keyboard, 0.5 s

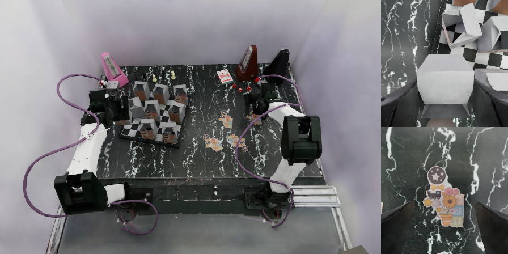R 298 905 588, -3 78 62, 100 0 5, 87. L -338 774 506, -3 67 74, 100 3 0, 62. Camera 956, -3 88 48, 100 3 0

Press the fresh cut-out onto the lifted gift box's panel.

L> f44 w2 k7 l1 x4
